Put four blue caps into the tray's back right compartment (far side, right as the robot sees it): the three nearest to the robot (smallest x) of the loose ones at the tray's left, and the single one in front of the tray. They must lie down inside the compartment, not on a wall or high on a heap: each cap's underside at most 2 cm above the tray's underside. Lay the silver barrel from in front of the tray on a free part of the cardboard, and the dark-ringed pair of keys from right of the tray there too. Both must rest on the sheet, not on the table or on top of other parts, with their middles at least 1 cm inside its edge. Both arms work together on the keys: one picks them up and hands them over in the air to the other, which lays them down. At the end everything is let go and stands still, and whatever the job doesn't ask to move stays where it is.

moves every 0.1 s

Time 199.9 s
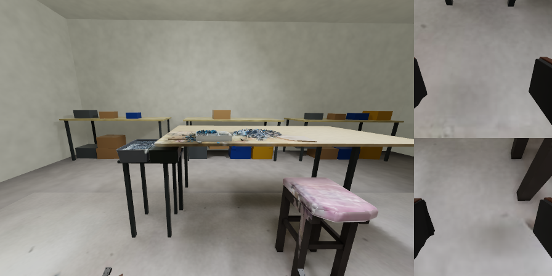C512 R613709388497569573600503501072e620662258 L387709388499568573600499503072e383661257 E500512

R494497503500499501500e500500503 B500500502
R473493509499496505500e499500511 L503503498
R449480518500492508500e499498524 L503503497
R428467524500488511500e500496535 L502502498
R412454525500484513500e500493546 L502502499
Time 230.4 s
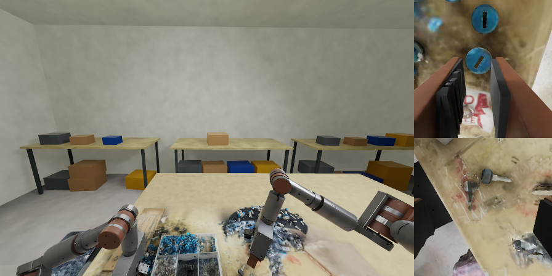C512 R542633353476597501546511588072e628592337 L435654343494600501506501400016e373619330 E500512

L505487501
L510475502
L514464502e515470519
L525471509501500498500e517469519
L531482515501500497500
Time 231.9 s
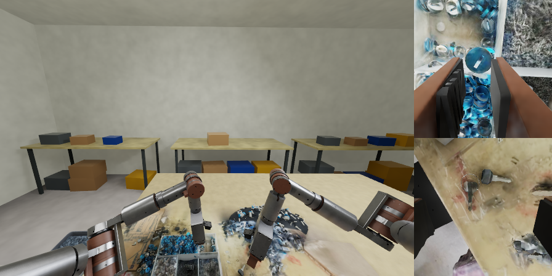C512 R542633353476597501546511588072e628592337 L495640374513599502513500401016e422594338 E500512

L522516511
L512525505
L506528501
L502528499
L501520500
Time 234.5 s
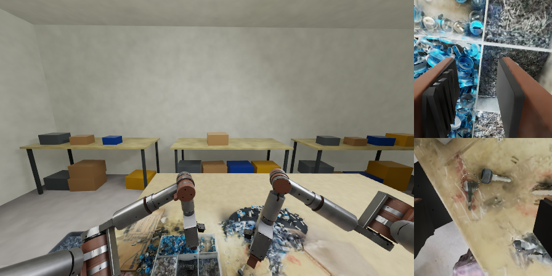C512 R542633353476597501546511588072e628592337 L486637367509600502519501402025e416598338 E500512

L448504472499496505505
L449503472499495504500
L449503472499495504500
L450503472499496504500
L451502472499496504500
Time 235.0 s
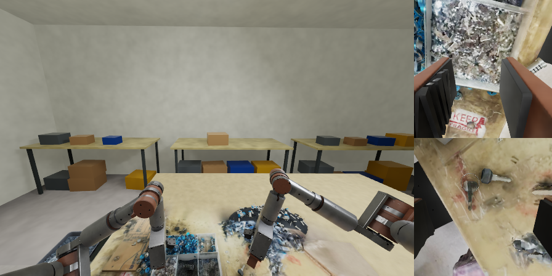C512 R542633353476597501546511588072e628592337 L455639350500600501528501404029e395611336 E500512

L457504476499496504500e460499500
L463506479499497504500e459492502
L473515487500498503500
L486526494
L493530497
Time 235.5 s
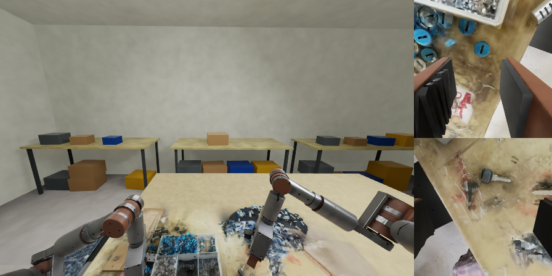C512 R542633353476597501546511588072e628592337 L442647343496600500532501405029e380614334 E500512

L497529498e490512491
L499521498e494508494
L499513499
L500505500
hold
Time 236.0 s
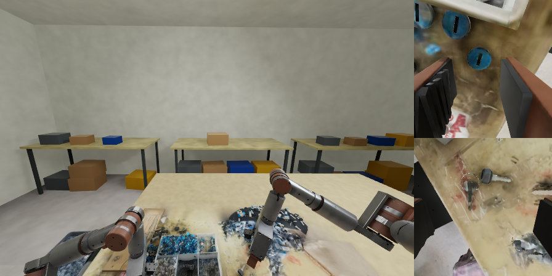C512 R542633353476597501546511588072e628592337 L441655342496600500532501405029e377618331 E500512

hold
hold
L499502499
L499504499
L499505500
L500504500
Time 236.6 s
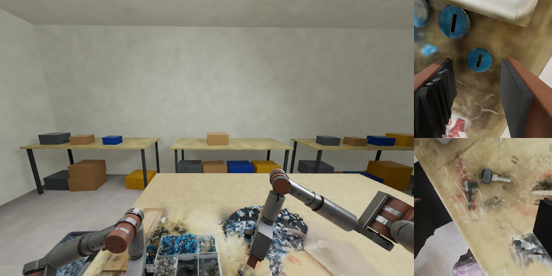C512 R542633353476597501546511588072e628592337 L441657342496600500532501405029e377619330 E500512

L500502499e505508495
L500501500e505509495
L501501499499500500482
L500500500499500500482
L500500501500499500494
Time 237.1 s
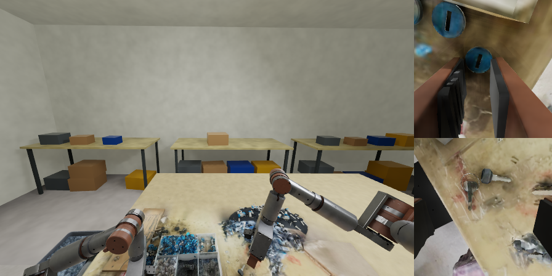C512 R542633353476597501546511588072e628592337 L441658342495600499531501405016e378621329 E500512

L499500500
hold
hold
L500495500500500500506
L500490500
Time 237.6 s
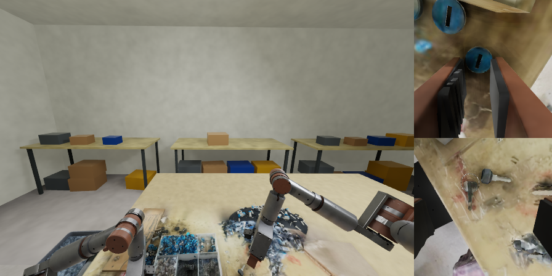C512 R542633353476597501546511588072e628592337 L440657341495600499532500405016e378621329 E500512

L500491500
L499492500
L500495500
hold
hold
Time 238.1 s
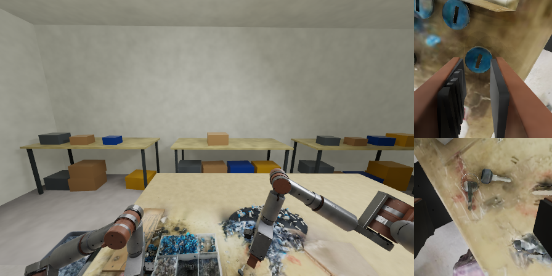C512 R542633353476597501546511588072e628592337 L440654342495600499532500405016e378619331 E500512

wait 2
L500492500
L500485500
L501474501
L502464502e503469517
L514472510501501498500e506467518
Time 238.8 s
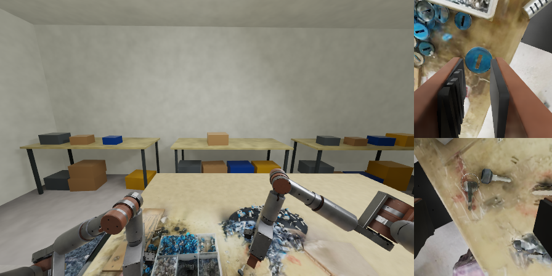C512 R542633353476597501546511588072e628592337 L441644341496600498532499405016e380612335 E500512

L523483518502503498500
L536491525502504497500
L546496530502504496500
L549498531502504496500
L550498532502504495500
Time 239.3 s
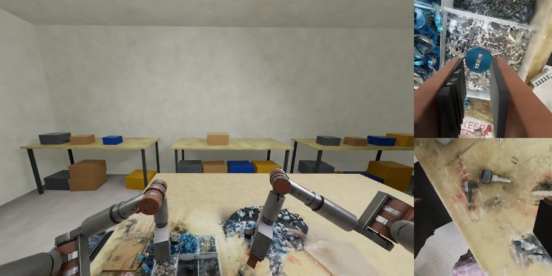C512 R542633353476597501546511588072e628592337 L464639357503600502525501403016e396602340 E500512

L549497532501504495500
L549497532501504496500e544491497
L549497531502504496500e546490495
L550498529502505495500
L543500526502504496500
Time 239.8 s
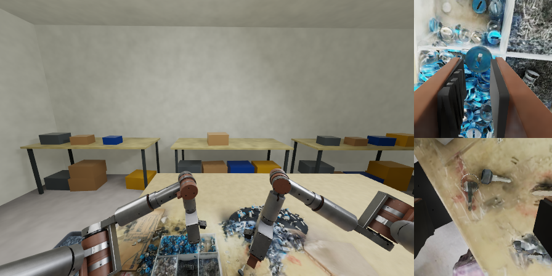C512 R542633353476597501546511588072e628592337 L490639375512599505516503401016e417595339 E500512

L536503522501503497500
L524515514
L513525507
L506528503
L502528500
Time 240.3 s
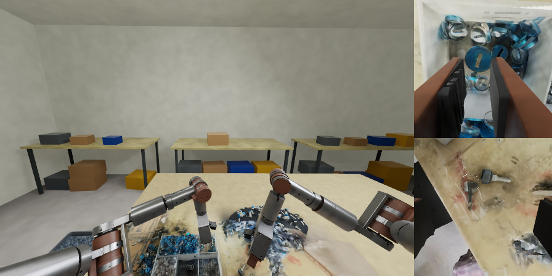C512 R542633353476597501546511588072e628592337 L500649381515599505515503401016e426593336 E500512

L501521500
L501513500
L500506500500500500514
L500501499500501500509
hold
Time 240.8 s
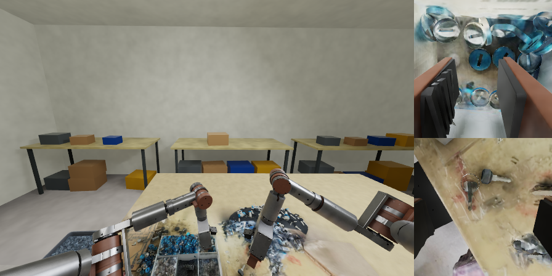C512 R542633353476597501546511588072e628592337 L500654381514599505514503401025e426595335 E500512

hold
hold
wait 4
L500492500
L500484500
L499471500
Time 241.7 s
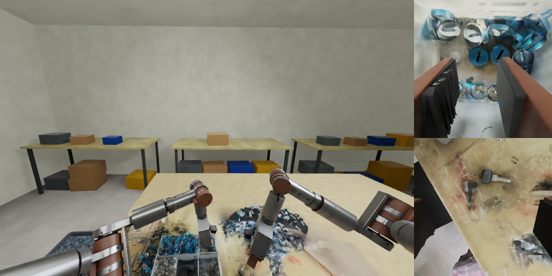C512 R542633353476597501546511588072e628592337 L500652381514599505513503401025e426594336 E500512

L497461499
L488469493500490500494
L479481487498481501494
L468493479497475501489
L459500474497469502490
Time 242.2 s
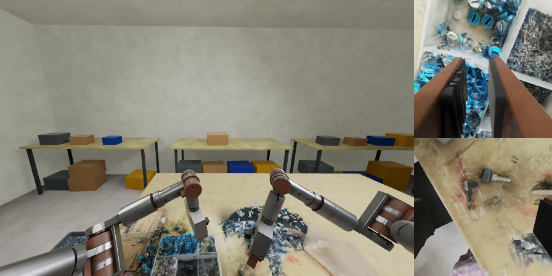C512 R542633353476597501546511588072e628592337 L491637374512599506540501408013e419595338 E500512

L457504472496469502493
L458503472496469502495
L457503472496469502494
L458502472496469502500
L458503472496468502500
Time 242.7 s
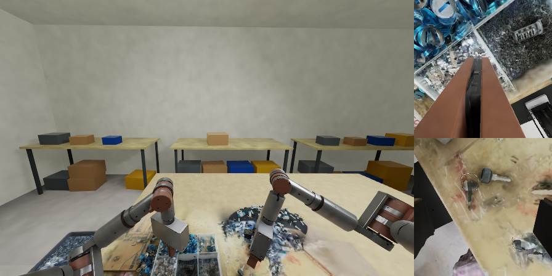C512 R542633353476597501546511588072e628592337 L465639357503600503589498455000e406613334 E500512

L458503472496468501500e470517494
L460503472496470501500e466512497
L459503476497471503500
L472513482498480502500
L484522488498489501500e470508494
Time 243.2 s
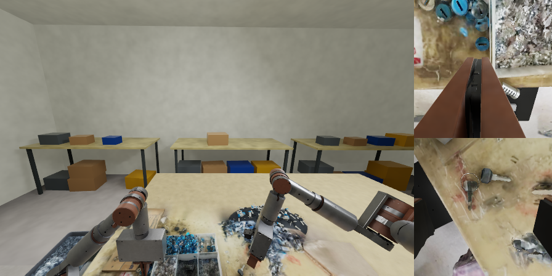C512 R542633353476597501546511588072e628592337 L446643345501600498600499504000e393623329 E500512

L492528494499494500500e466501499
L495530500
L497522499
L498514499e487495502
L499507500e489492505
